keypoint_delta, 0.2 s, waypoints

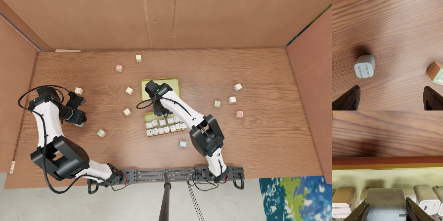R -6 856 252, 3 100 -2, 98 -3 17, 34. L -435 814 209, 3 100 3, 96 -2 -28, 59. Camera 932, 0 96 29, 100 0 0

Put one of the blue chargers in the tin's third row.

R500495500506498505485500502 L474507505503501496492501489
